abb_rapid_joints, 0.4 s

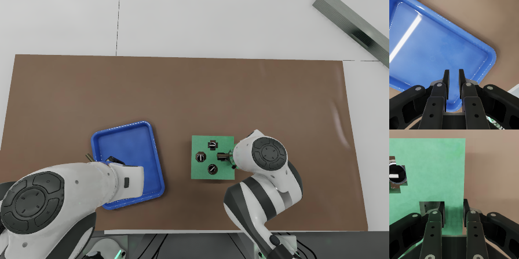R joints 34 3 -6 -129 1 129 29, 454 -155 71, -2 -1 -100, -2 -100 1, 27. L joints -30 -19 -1 -132 0 113 17, 403 198 191, 0 -1 -100, -71 -70 1, 16. Camera 461 8 751, 15 -2 -99, 0 -100 2
T_ROB_R: MoveAbsJ [34.4,2.5,-6.5,-128.5,1.0,129.1,29.3], vmax, fine, tool0;
T_ROB_R: g_MoveTo 26.5;
T_ROB_L: MoveAbsJ [-30.4,-18.7,-1.1,-131.5,-0.1,113.5,17.2], vmax, fine, tool0;
T_ROB_L: g_MoveTo 15.6;

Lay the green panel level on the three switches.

T_ROB_R: MoveAbsJ [34.4,1.9,-6.4,-130.3,0.8,131.7,29.0], vmax, fine, tool0;
T_ROB_R: g_MoveTo 0.3;
